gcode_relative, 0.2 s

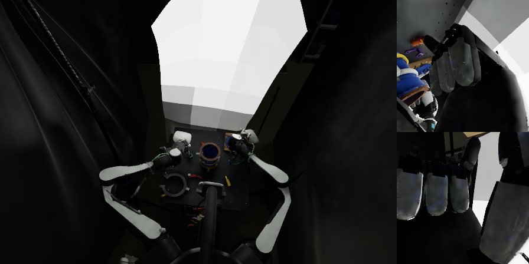R 606 -158 71, 65 42 -63, -44 89 14, 30, tips 39 100 68, 41 44 74, 22 74 4, 36 74 -10, 49 73 -28. L 488 144 102, 6 -33 -94, 99 17 0, 41, tips 23 -104 85, 23 -37 87, 23 -73 23, 40 -70 13, 57 -68 2. Camera -108 38 1168, 56 4 -83, 11 -99 3

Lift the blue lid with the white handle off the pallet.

T1 G91 G1 X1.1 Y3.6 Z-6.0 A0.2 B0.1 C0.1 S27.6
T2 G91 G1 X0.0 Y0.0 Z0.0 A0.0 B0.0 C0.0 S47.3
